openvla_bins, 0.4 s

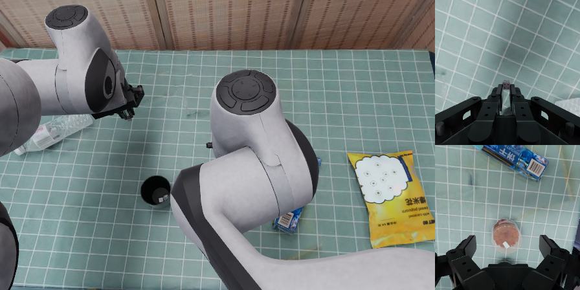R 40 61 672, 2 38 93, 5 93 -38, 85. L -234 -84 828, 4 39 92, -94 32 -10, 10. Camera 850, -3 -37 -93

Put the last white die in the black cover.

128 128 128 128 128 128 255 144 160 115 129 128 128 1
